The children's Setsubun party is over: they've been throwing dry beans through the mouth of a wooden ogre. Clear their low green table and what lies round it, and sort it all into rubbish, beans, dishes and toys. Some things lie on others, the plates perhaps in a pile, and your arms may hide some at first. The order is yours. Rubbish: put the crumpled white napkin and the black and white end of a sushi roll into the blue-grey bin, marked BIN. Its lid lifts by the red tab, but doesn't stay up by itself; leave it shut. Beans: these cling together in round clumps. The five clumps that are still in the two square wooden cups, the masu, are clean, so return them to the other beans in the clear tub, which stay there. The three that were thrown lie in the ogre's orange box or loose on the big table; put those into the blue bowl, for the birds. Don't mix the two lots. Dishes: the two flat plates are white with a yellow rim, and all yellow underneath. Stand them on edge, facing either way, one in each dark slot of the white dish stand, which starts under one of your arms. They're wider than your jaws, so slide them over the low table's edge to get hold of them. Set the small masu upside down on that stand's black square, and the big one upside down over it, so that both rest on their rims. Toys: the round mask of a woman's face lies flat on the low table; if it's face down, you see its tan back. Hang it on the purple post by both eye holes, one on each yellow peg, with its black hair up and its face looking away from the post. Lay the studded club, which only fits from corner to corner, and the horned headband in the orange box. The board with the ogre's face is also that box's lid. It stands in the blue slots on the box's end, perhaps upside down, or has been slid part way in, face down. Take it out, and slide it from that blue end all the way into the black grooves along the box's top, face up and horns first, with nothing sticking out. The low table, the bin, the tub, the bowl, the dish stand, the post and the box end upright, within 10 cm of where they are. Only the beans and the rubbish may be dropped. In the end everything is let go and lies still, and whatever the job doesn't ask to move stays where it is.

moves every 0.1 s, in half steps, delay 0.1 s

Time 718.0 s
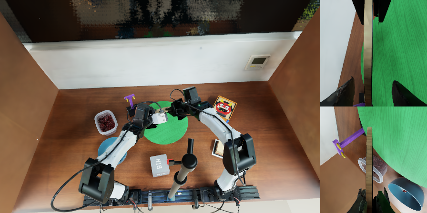C556 R504700380430564532528566430005 L489705377536561571527566430041

L500492504
hold
hold
hold
L500500500500500500460
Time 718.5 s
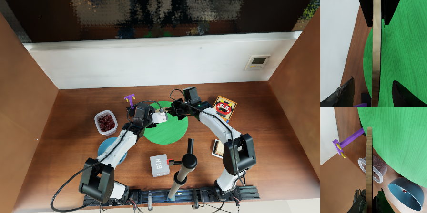C556 R504700380430564532528566430005 L489703378536560572527567431041

L500500500500500500460
L500500500500500500486
hold
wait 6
R500502500500498500520
R500502500500498500520
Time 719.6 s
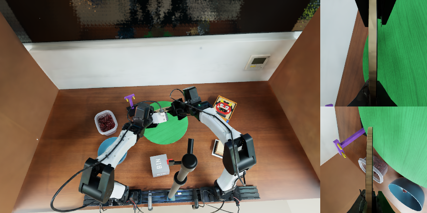C556 R504700380430564532528566430007 L489704378536560571527567430005

R500502500500500500515
hold
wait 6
R526480494502504500500 L482482500498500498496
R549458485504506502500 L462464500497498494496
R567460467514506501500 L427464511480500480496
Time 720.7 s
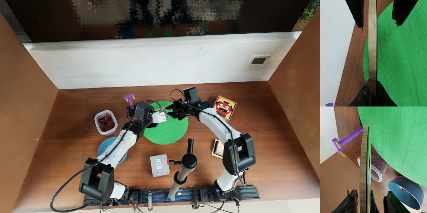C556 R504700379430564531528565430024 L488703378536561571528565430005

R584464458528508499500 L398466524465504465496
R586494454544510498500 L386484547459506448496
R583516462558512496500 L404522549454516434496
R585532460558518492500 L422558546457524424496
R586538458551522489500 L430558547470526416496
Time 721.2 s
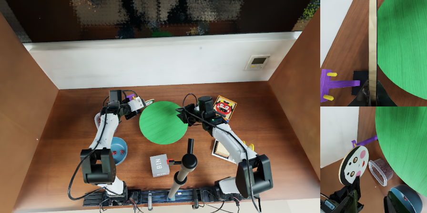C556 R519696373431549553521584450025 L461704388546570554545534418005

R573526469543522488500 L442548546488524417496
R561514482537520488500 L450540543500522420496
R539508492523514490500 L467532531507520429496
R528508495509510493500 L476528524514518436496
R518506496503506494500 L491508513519514448496
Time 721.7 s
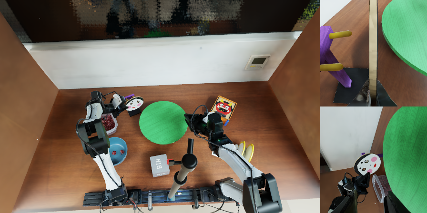C556 R529699369439535571520594471025 L445721399576549542547502412005

R516502496504504496500 L500494504522512456496
R514502497504504498500 L506480499517510468496
R514502495 L506478495512508477496
R510502497 L503482494507504485496
R506500497 L501488492503502488496
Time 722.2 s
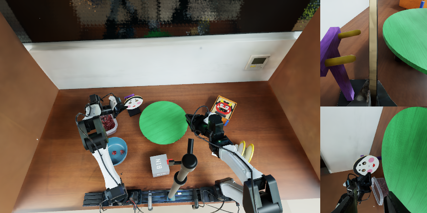C556 R530699368441535573521594472025 L444723402586531541543502410005

L501494490499502488496
L501494490499502488496
L499496494501500490496
L500500496499500494496
L502504496
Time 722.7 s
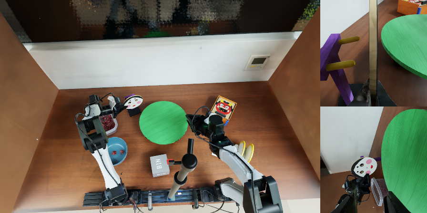C556 R531700368441535573521594473025 L444721401587527541542502409005

L501508494
L502508496
L502508496
L502506496
L502506496
L502506496
L500504498
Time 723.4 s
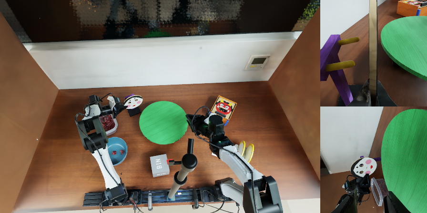C556 R531700368441535573521594473025 L444721401588526541542502409005

hold
hold
hold
L493508509
L487512515
L484510518
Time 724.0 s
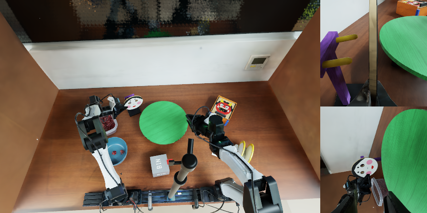C556 R531700368441535573521594473025 L444723400588526540542498409005

L480498520506498503496
L486484519511498505496
L490482517511498505496
L493482515509500505496
L495482513509500505496
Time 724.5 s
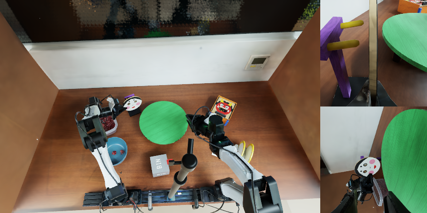C556 R531700368441535573521594473025 L442725401588526540543496410005

L495482513509500505496
L495482513509500505496
L497484510506500503496
L497488508504500504496
L498492504
